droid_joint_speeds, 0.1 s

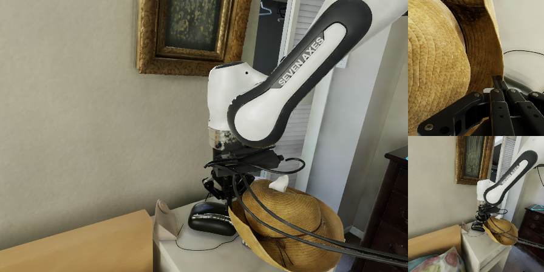R joints 5 46 -6 -101 -1 142 50, 634 -17 119, -7 -7 -99, 74 66 -10, 2. Camera 451 513 503, 42 -84 -34, -88 -47 6

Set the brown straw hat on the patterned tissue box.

[-0.07, -0.04, -0.01, -0.09, 0.00, 0.06, -0.08, 1.00]
